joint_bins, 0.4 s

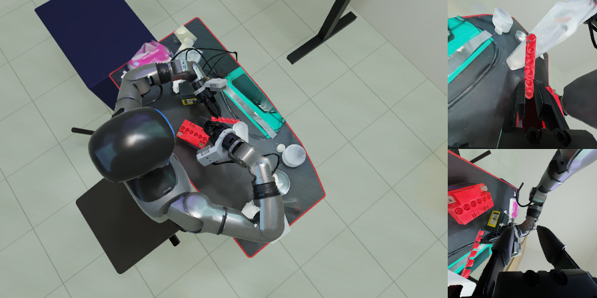R joints -70 -64 50 -25 -7 -39 28, 169 47 233, -19 91 -36, -12 34 93, 37. L joints -44 61 -34 7 -59 43 -65, 248 81 111, -7 -91 -40, -77 -20 60, 13. Camera 70 -182 905, 15 19 -97, 78 -62 0

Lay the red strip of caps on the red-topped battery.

128 128 128 128 128 128 128 117 190 128 192 107 52 191 139 0
